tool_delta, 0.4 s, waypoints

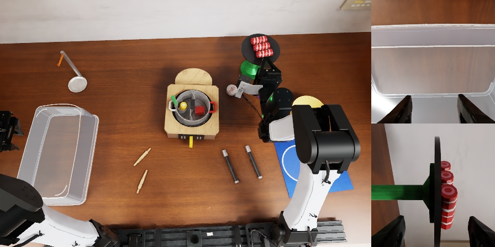R 264 676 477, -3 0 100, 0 -100 0, 58. L -464 614 190, 0 100 0, 2 0 100, 40. Camera 796, 0 93 36, 100 0 0

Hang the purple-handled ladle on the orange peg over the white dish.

R499505455503497505500 L500500500500500500499
